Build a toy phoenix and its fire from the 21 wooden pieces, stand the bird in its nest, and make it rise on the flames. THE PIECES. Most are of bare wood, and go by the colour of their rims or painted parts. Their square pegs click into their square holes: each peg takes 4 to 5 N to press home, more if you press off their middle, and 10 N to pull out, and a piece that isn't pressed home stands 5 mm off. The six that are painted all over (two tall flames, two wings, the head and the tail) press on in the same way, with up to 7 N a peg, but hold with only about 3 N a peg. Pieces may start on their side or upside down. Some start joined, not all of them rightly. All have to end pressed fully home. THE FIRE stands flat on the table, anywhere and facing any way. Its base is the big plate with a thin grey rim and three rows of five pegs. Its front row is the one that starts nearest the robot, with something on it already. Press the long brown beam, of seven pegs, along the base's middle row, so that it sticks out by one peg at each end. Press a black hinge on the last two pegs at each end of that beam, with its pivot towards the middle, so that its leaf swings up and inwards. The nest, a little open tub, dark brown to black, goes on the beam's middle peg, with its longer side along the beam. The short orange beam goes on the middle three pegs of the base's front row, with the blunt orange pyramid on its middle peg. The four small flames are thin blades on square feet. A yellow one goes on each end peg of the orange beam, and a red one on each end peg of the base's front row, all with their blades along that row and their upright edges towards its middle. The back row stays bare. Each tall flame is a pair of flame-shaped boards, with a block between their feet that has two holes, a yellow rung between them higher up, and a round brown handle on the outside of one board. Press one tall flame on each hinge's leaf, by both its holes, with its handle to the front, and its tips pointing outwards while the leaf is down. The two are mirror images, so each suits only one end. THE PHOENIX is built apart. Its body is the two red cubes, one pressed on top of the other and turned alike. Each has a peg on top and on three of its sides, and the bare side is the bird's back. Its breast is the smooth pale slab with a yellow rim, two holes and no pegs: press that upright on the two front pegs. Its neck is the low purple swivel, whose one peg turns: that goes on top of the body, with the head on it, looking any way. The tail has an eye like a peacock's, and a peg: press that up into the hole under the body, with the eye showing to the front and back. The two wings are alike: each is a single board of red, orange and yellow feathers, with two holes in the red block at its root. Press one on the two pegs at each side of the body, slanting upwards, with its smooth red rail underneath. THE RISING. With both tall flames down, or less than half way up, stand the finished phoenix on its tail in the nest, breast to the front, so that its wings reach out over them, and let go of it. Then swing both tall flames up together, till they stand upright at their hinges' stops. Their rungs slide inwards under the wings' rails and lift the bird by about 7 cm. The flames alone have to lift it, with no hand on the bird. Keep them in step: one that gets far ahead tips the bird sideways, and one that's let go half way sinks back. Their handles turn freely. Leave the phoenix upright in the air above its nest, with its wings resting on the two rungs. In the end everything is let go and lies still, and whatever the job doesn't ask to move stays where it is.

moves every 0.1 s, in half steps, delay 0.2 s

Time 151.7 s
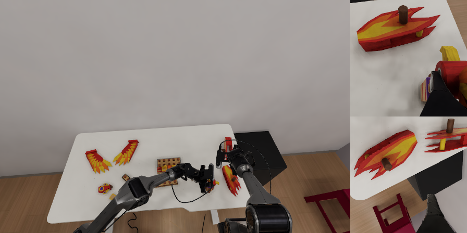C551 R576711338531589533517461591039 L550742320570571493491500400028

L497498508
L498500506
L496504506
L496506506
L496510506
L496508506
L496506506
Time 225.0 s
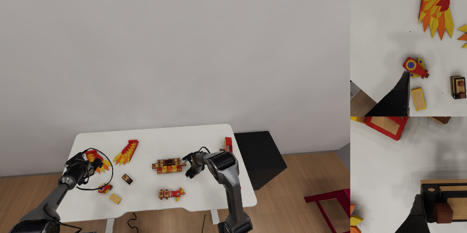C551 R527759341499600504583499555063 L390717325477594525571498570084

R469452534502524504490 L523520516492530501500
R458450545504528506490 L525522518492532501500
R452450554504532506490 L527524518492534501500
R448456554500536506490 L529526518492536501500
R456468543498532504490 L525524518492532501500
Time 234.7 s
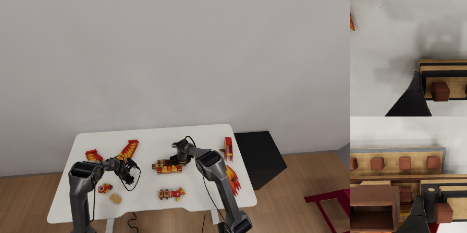C551 R507759356500600499599500510063 L422768333500600500579500439063

R500504498
hold
hold
R502502498500500500515 L502476498
R504502500502500500515 L502450498
R504502500502500500513 L515434513502492498490
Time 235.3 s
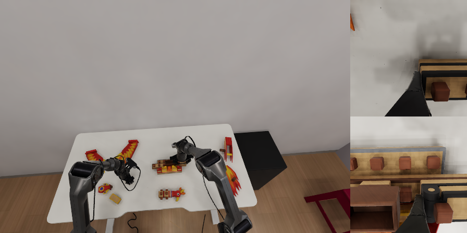C551 R507759356500600499599500510064 L422767333500600500579500439063

R502496504 L528430528506484496490
R502496502 L535440535506480496490
R502480502 L550450546506474496490
R502464502 L560458553504470496490
R502452502 L566462555504468496490
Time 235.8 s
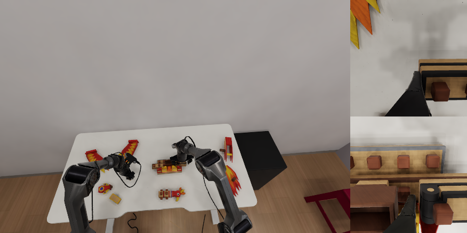C551 R508760356501600498599499510077 L426756338501600504584501446063

R517434507506500502500 L570470552500466496490
R531420517510500505500 L572474548498466496490
R538420521511500507500 L569478542498468496490
R560436523512500505500 L567480535498468498490
R578452522510498505500 L568482529496468498490
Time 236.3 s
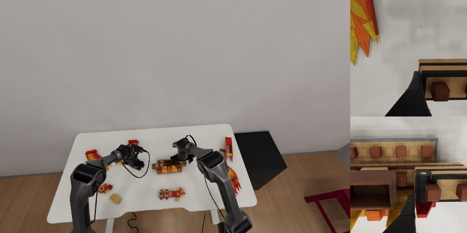C551 R510752355501600499599499511077 L439750350503600506594500467063

R590460523510498505500 L570482528496468498490
R570466522510498505500 L553486520498476498490
R567468521512498505500 L555488516498476500490
R573470518514498505500 L559490515496476500490
R583472515514498503500 L569490516496472500490
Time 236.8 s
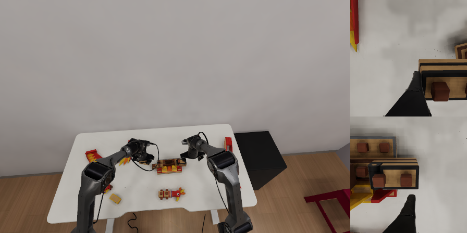C551 R525747355501600499599499513077 L451748355503600506599498486063

R569474518512500503500 L555490510496478500490
R569474514512498503500 L550502502494480502490
R574474508512496503500 L548514498494480502490
R586476503514498503500 L555522494492478503490
R570478506514498501500 L544516496494482504490
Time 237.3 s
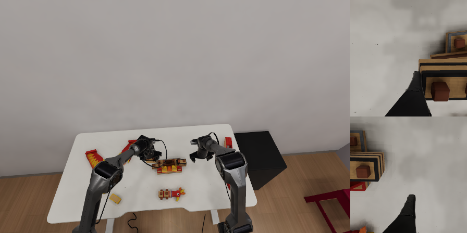C551 R539746354500600500599500515077 L461749357502600503600498502063

R570480502512498501500 L529518494496490502490
R575480496512498501500 L515522493
R585480491512498501500 L509528493
R569480495512500501500 L507524493
R567482491512498499500 L508516495
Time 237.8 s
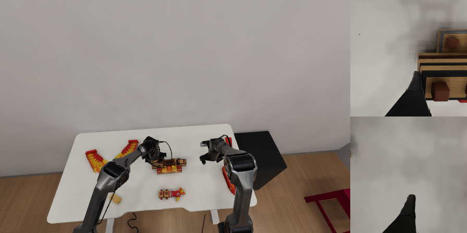C551 R554746350500600500599500517077 L466754356500600499600500510063

R570484483512498499500 L508506497
R580486476512498497500 L508500499
R565486485512498497500 L508500497
R564488483510498497500 L508500497
R566490475510498497500 L508498497
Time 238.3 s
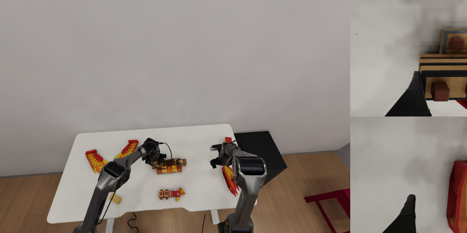C551 R567746344501600501598499518077 L466756355500600499600500510063

R575494466508498497500 L506498498
R560492475508498499500 L504498500
R552498478508498499500
R546502480506498498500
R544504477
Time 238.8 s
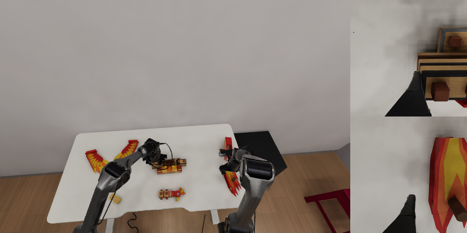C551 R578748336500600500598500521077 L467756355500600499600500510063

R540504481504500498500
R533502487
R524506496
R516510501506502498500
R513512507506502498500
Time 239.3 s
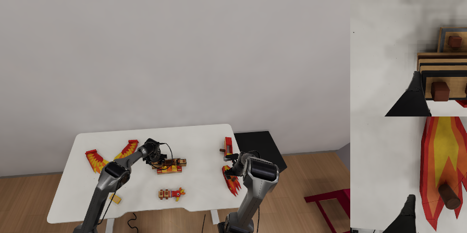C551 R583750330500600498598501522077 L466756355500600499600500510063

R513510507506502498500
R513510507506502496500
R513510509506502496500
R513506509506502496500
R511500509506502498500
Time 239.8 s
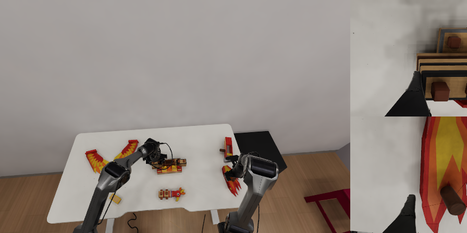C551 R583754330499600497598501522077 L467756355500600499600500510063

R511494509508502499500
R511492509508502497500
R513492509508504497500
R513492509508504497500
R509492509506502498500
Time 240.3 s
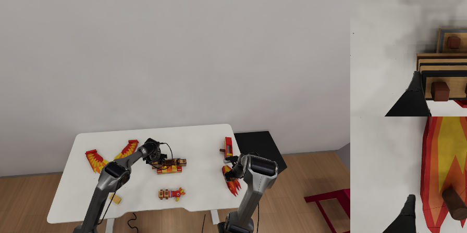C551 R583755330499600497598501522077 L467756355500600499600500510063

R507492507
R504494504
R502496504
hold
hold
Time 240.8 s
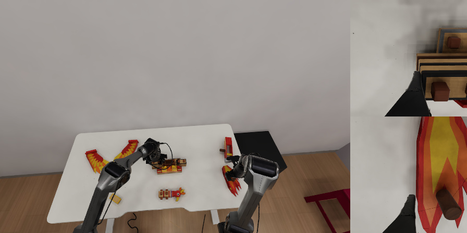C551 R585754331500600500598500521077 L467756355500600499600500510063

hold
R500518500500500500509 L500502494
R500534500500500500509 L503504488
R500532500500502500505 L501504488
R498536496 L501502492
R496534496 L500496498
R496534496 L498496498
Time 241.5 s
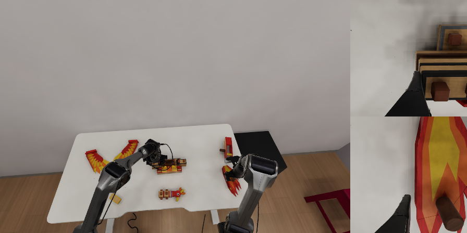C551 R585758332501600501598499520086 L467757354500600499600500509063

R496530494 L498496498
R496526494 L498496498
R494522496 L500496500
R494516496 L500500500
R494512496 L498504498
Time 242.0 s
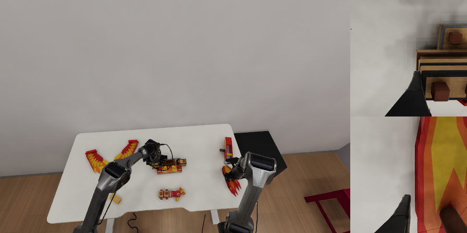C551 R585763332501600501598499520086 L467756354500600499600500510063

R494508496 L498510498
R494508496 L498514500
R494508496 L500510500
R494508496 L498510498
R496506496 L498510498
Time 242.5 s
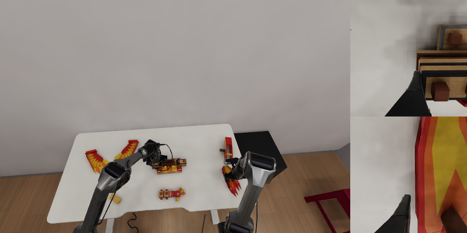C551 R585763331500600501598499520086 L467757354500600500600500510063

R498504498 L498510498
L498510498
L498510498
L498510498
L500508498
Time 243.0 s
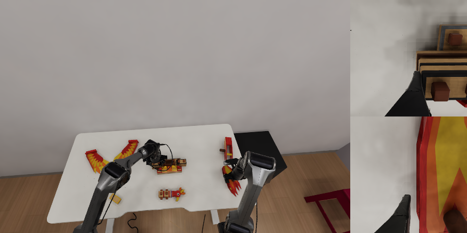C551 R585764331500600500598500520086 L467757354500600500600500510063

L500508498
L500504498
hold
hold
R500500500500500500460 L496516496
R500500500500498500460 L494536494498500502490
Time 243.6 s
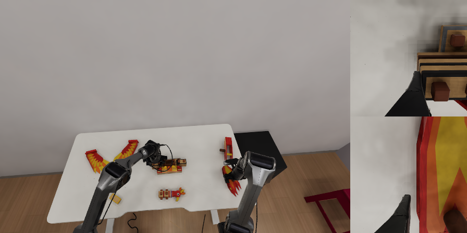C551 R585764331500600500598500520086 L467758354500600500600500509063

R500500500500500500460 L491548487496500504490
R500500500500500500460 L487560481494500504490
R500500500500500500460 L486568477492500505490
R500500500500500500460 L484576473490500505490
L480580468487500507490
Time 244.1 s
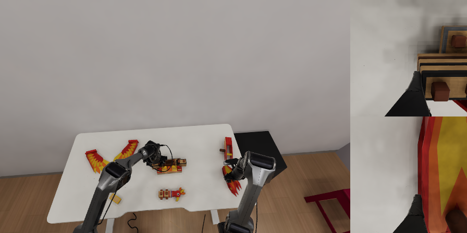C551 R585764331500600500598500520065 L467760354500600500600500510063

L479588464487500507490
L479586466487500507490
L480584468487500507490
L480584468489500507490
L480584468489500507490
L486566477492500505490
L489550483494500504490
L491542485494500504490
L493536487494500504490
L493530489496500502490
L495524492
L495524492
L494520494
L496514496
L496510498498500502490
L498504500
L498502500
L498504500
L500504502
L500504502
L500504502
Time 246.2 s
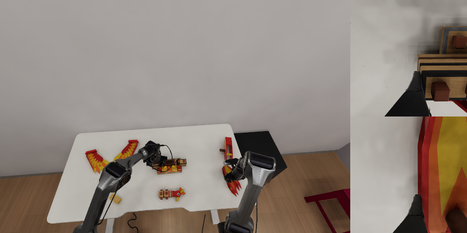C551 R585764331500600500598500520065 L467759354500600500600500510063

L500504502
L500504502
L500504500
L498504498
L498504498
